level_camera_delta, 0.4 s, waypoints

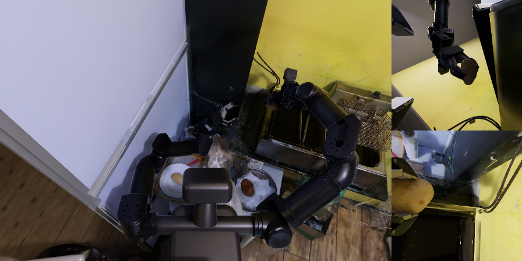R 371 889 735, -1 87 49, 96 14 -23, 54. L 192 897 701, 76 -63 13, -9 9 99, 96. Camera 1415, 0 84 55, 100 0 0

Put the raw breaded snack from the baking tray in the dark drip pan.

R589548519495529485496 L500500500500500500499
